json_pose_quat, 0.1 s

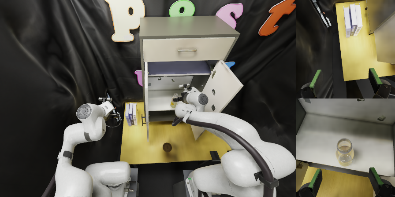R 575 -184 543, 64 18 -75, 27 -96 0, 91. L 344 355 601, 46 -1 -89, 0 -100 2, 91. Camera -92 64 1339, 64 3 -77, 3 -100 -1
{"right": {"position": [0.575, -0.184, 0.543], "rotation": [0.048, -0.926, -0.130, -0.352], "gripper": 0.091}, "left": {"position": [0.344, 0.355, 0.601], "rotation": [0.008, 0.972, 0.004, 0.236], "gripper": 0.091}}

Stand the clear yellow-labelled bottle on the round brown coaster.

{"right": {"position": [0.592, -0.179, 0.542], "rotation": [0.052, -0.923, -0.132, -0.358]}}
